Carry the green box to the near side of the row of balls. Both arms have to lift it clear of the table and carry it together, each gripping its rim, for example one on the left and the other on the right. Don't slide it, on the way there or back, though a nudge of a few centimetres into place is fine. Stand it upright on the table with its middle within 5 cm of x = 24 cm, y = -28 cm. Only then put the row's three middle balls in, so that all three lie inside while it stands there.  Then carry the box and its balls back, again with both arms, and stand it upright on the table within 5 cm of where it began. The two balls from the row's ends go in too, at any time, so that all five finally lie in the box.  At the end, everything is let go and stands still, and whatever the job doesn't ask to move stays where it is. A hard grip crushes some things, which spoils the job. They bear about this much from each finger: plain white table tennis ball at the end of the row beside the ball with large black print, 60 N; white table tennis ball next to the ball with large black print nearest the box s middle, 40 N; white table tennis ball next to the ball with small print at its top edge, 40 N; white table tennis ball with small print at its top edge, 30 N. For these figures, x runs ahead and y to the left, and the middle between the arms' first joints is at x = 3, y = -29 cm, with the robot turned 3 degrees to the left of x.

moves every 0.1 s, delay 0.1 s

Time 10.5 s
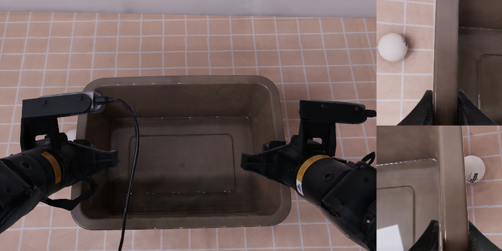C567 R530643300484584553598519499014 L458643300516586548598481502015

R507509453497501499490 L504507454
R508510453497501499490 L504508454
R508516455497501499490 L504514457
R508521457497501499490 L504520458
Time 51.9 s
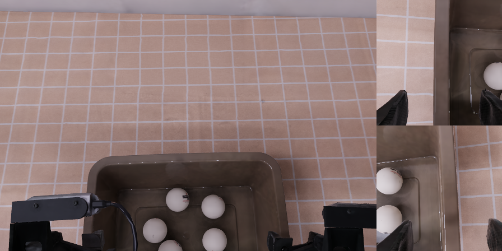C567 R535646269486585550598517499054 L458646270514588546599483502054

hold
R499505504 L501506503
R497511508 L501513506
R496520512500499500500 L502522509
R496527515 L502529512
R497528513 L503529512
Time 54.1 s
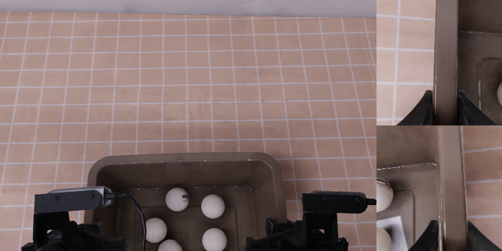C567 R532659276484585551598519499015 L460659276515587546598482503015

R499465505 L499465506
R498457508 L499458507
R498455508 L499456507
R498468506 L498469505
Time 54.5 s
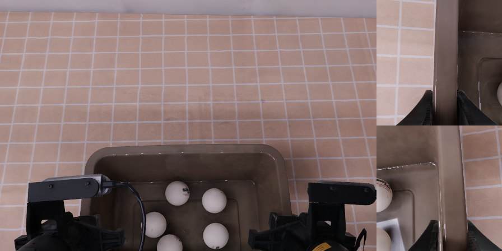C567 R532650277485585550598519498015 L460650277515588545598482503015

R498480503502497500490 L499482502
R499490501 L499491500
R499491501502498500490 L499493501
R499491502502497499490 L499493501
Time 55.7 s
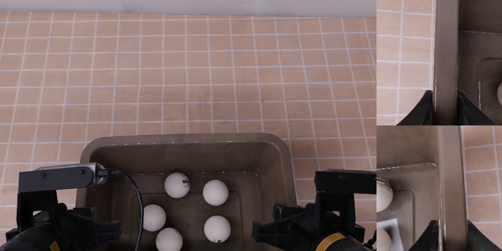C567 R532644278484585550598519499015 L460644278515588546598482503015

R498500508 L498500507
R498500515 L497500515
R496500527 L496500527501501500490
R496502534 L496502535
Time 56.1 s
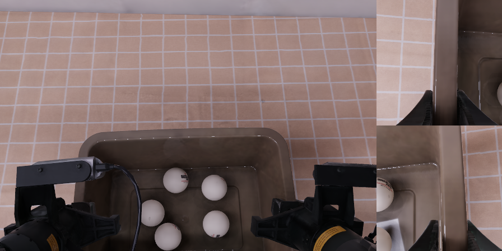C567 R532643281483584551598519500015 L459643281515587546598482503015

R496502539 L496502540
R495502540500501499490 L496502542
R495503541 L495502542500502501490
R495503541 L495503542
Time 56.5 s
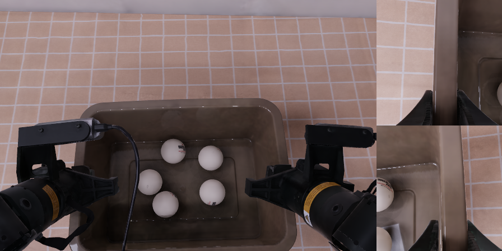C567 R530643294484584551598519500015 L458643294515587547598481503015

R495503541 L496503542
R496503541 L496503542
R496502541 L496503541500501500490
R495502542 L496503541
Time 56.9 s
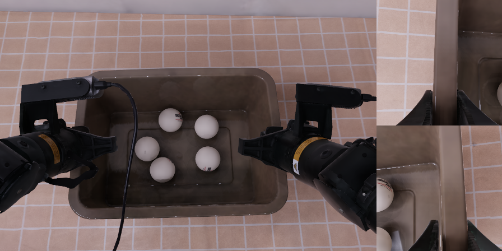C567 R529643308484584551598519499015 L457643307515587546598482503015

R495502542 L496503542
R496501542500501500490 L497502542
R496501541 L497501542
R496501541 L496501542
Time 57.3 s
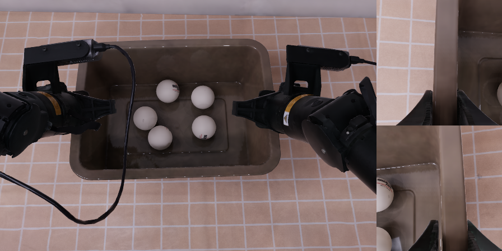C567 R528643322484584551598519499015 L455643321515587546598481503015

R495501541 L496501542500501501490
R495500541 L496501541
R495500540501500500490 L496501541
R496500540 L496502541
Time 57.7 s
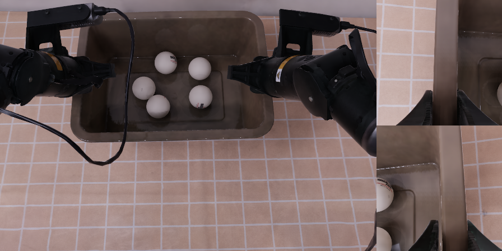C567 R527643334484584551598519499015 L454643334515587547598481503015

R496502540 L495504540500501500490
R495503540 L496505540
R495509538 L496512538
R495515536 L497517536
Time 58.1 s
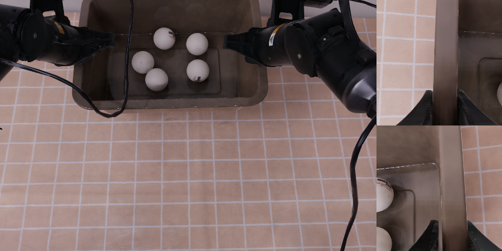C567 R525644349484584551598519499015 L453644349515587546598482502015

R496525528 L498526528
R497531521 L499533521
R498530513 L500532513
R499525510 L501527510
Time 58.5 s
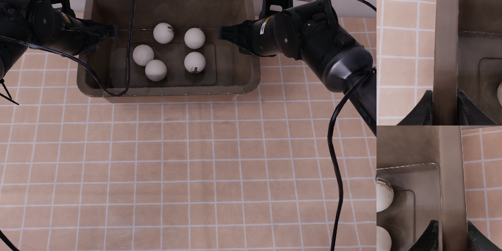C567 R525652357484585550598519498015 L453653357515588544598482502015

R499517507 L501519506503501500490
R499514505 L501516504
R500509503 L501510503
R500505503 L501506503
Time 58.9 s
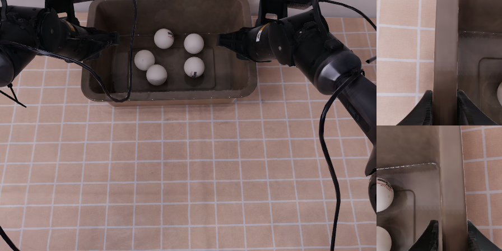C567 R524658358484585550598519499015 L452659358516588545598481503015

R500502502502501500532 L501504502502501500532
R500502502501501500532 L502504502501501500532
R500502501501502500523 L502504502501500500523
R499503500500504502505 L501503502
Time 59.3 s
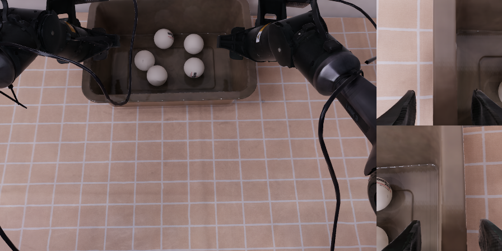C567 R525658359485585551599516503043 L452659358515588546599483499044

R499503500499505503500 L501502501
R500502499499504503500
R500502499499503502500
R501495496500502501506 L499493497501499499506
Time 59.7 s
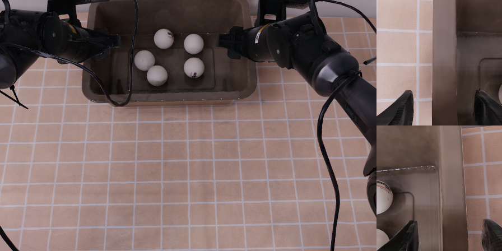C567 R525659359485584552598517500046 L452660359515587546598483500046

R502487494502501501506 L498486494502499499506
R504473487505501500513 L497472488505499500513
R505459484508501500510 L496457485508499500510
R506452479510501501515 L493450480511499500515
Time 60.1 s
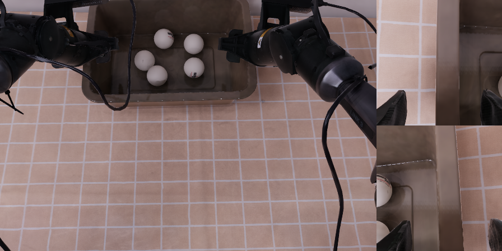C567 R526656356486584553598518498058 L452657356515587547598482501058

R508452475511501501510 L491450475511499500510
R509459472510501501514 L489457473511498500514
R509465471509501500510 L488463472510498500510
R509470472508501500505 L488468473508499500505
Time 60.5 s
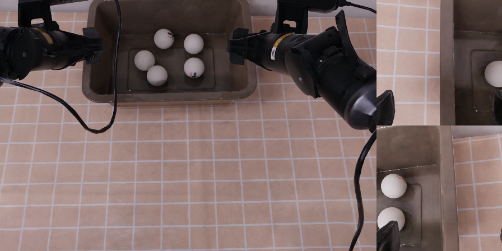C567 R528642347486578562598518499076 L448643348514581557598482501077

R509472472507501500500 L488471474507499500500
R506480482505501500500 L492479484505499500500
R503487492503500500500 L494486493504499501500
R501493498 L495492499
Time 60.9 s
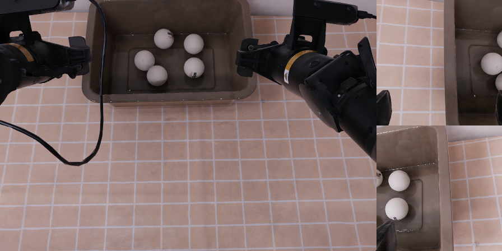C567 R530635339488574566598518498079 L446636340514578561598482500080

R500496500 L496494500
R500496500 L498493500
R500495500 L498493500
R500496500 L498494500
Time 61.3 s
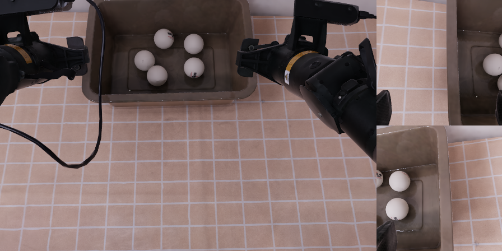C567 R530635339488573567598518498079 L445636340513577562598483501080

R500497500 L499496500
L499499500
hold
hold
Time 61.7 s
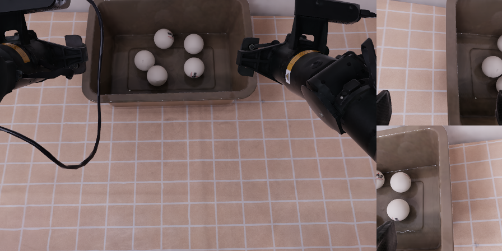C567 R530634339487573567598518499079 L445634340513577563598483500080

hold
hold
hold
hold
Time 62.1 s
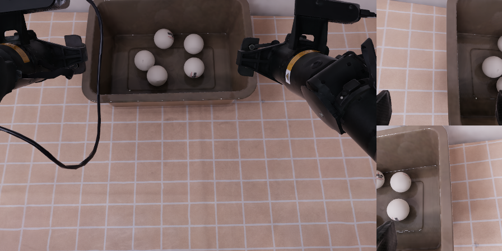C567 R530634339487573567598518499079 L445634340513577563598483501080

hold
hold
hold
hold
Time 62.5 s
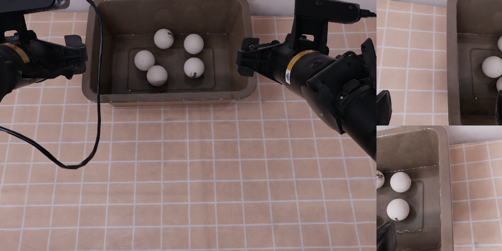C567 R530634339487573567598518499079 L445635340513577563598483501080

hold
hold
hold
hold
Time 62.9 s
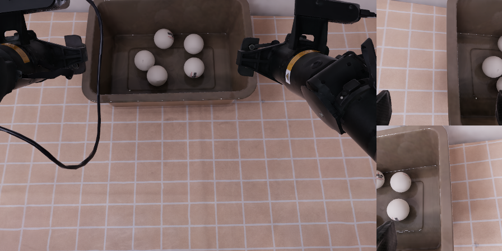C567 R530634339487573567598518499079 L445635340513577563598483501080

done
